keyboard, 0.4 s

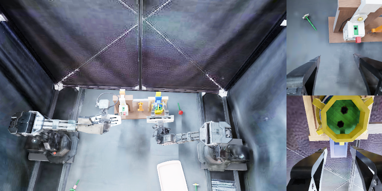R 101 1052 467, -3 2 100, -100 1 -3, 41. L -176 1049 384, 3 82 57, 100 -7 5, 61. Camera 1267, 1 90 44, 100 -1 0

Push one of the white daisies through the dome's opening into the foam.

R> d14 f2 s49 k6 q19 l4 z9
